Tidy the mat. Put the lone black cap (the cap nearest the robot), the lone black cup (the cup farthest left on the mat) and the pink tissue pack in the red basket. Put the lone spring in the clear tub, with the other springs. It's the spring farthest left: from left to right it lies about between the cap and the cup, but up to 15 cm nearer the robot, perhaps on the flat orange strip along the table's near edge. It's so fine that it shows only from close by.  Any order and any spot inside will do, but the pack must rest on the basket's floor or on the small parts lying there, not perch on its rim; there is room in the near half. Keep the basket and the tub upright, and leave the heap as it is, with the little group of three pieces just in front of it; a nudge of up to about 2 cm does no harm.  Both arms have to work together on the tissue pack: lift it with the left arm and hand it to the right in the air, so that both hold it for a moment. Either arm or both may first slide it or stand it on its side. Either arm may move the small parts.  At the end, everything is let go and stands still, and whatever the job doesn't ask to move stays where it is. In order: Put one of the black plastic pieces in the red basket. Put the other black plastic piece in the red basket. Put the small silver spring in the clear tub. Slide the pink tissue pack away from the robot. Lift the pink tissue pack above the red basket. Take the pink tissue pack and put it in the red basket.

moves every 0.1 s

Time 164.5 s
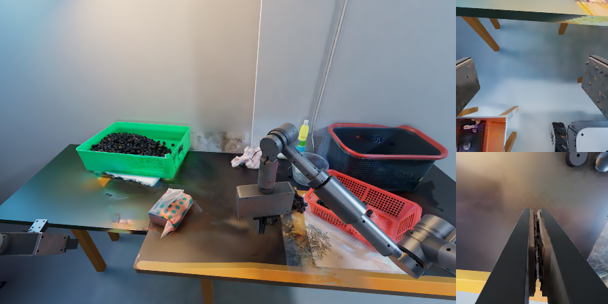C535 R524647353501600500599499514001e592611311 L385638334497583555600502502078e383630220 E500534

R500486500
R499487500
R499493500
R500498500
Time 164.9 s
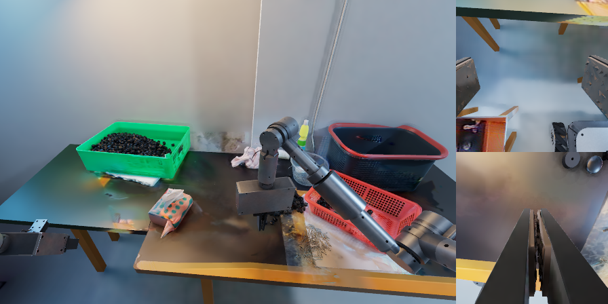C535 R523643353501600500599499515001e592609313 L385638334497583555600502502078e383630220 E500534

hold
hold
R511496522502508501500e506495505
R542486574507527504500e523486514
R586471623513546507500e542475522
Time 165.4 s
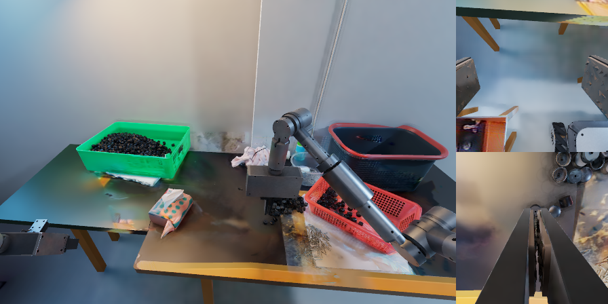C535 R535639374497600508599504487001e597606316 L385638334497583555600502502078e383630220 E500534

R563479579509530505500e530483514
R577471576510530505500e532480512
R605458595513541508500e540472515
R594464572511532506500e534477510
